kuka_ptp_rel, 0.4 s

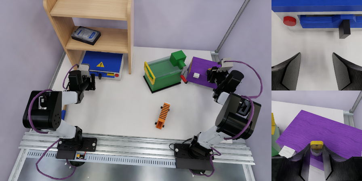R joints -25 91 39 40 -32 -9, 427 -410 167, 98 13 -16, 14 -99 5, 23. L joints 2 85 26 29 4 3, 367 309 64, 87 -3 -50, -4 -100 -1, 60. Camera -180 0 888, 52 2 -85, 6 -100 2

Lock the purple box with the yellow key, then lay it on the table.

R: PTP_REL {A1 8.48, A2 -1.18, A3 -1.61, A4 1.13, A5 22.50, A6 3.98}
R: GRIP(0.0)
L: GRIP(60.3)
